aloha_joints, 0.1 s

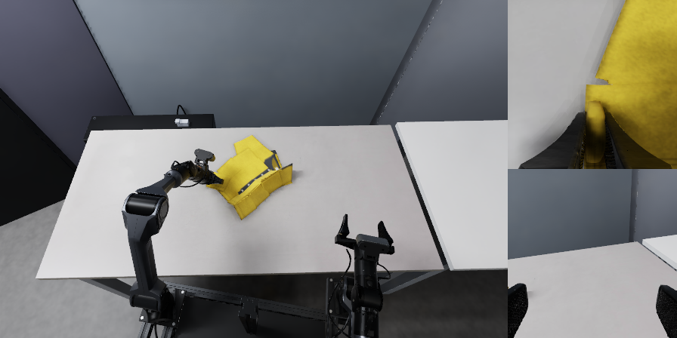R joints -6 0 1 4 10 1, 177 -334 210, 98 -20 -8, -21 -97 -8, 100. L joints -20 123 -77 -24 24 31, 468 162 17, 42 -26 -87, -40 -91 9, 12. Camera -136 -2 1013, 54 -1 -84, -3 -100 -1
[-0.351, 2.149, -1.341, -0.427, 0.413, 0.534, 0.12, -0.113, 0.003, 0.012, 0.075, 0.166, 0.010, 1.00]

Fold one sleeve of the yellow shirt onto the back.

[-0.342, 2.144, -1.347, -0.426, 0.413, 0.535, 0.00, -0.113, 0.003, 0.012, 0.075, 0.166, 0.010, 1.00]
